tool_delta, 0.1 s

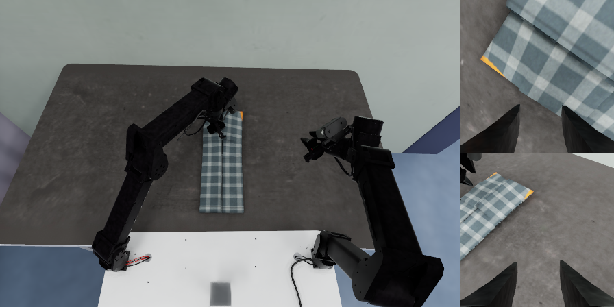R 245 642 418, -46 59 66, 82 1 57, 36. L -65 758 555, -13 94 32, 45 34 -82, 35. Camera 832, 1 87 49, 100 -1 0

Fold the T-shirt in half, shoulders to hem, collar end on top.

R500500500500500500501 L506487506492514518501
